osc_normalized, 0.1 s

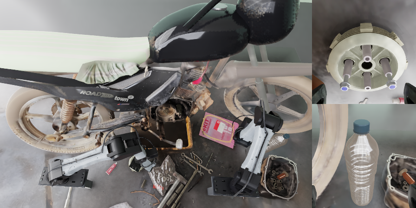R 305 -683 264, 4 -96 -28, -100 -4 2, 97. L 153 87 78, 5 15 -99, -91 42 1, 82. Camera -93 -13 1325, 48 0 -88, 5 -100 2

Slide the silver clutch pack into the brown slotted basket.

[0.000, 0.000, 0.000, 0.000, 0.000, 0.000, -0.99, 0.001, 0.010, -0.045, -0.004, -0.003, 0.002, -0.65]
